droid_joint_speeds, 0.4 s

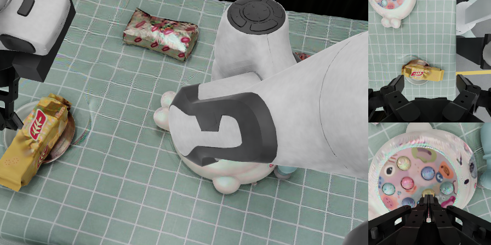R joints 18 18 10 -134 -5 151 11, 455 -7 76, -1 1 -100, -42 -91 -1, 1. L joints 1 -41 -1 -154 0 112 45, 326 251 317, -1 0 -100, -100 -1 1, 85. Camera 95 -20 842, 42 11 -90, 26 -97 0

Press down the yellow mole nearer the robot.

[-0.02, -0.12, 0.03, -0.01, 0.05, -0.12, -0.03, 1.00, 0.00, 0.00, 0.00, 0.00, 0.00, 0.00, 0.00, 0.00]
